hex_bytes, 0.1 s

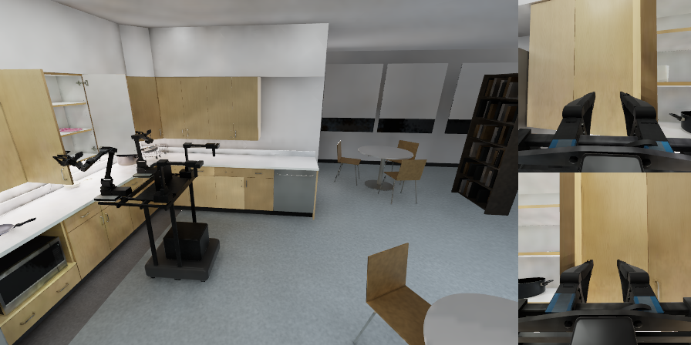R -1512 546 3021, -85 -51 8, 9 1 100, 40. L -1621 541 1910, -85 -53 -6, -7 -1 100, 41. Camera 1136, 0 33 94, 100 0 0

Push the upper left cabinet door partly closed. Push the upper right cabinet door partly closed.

80773C7DC8217DC80E7708008AE7E37C77CF7E9784
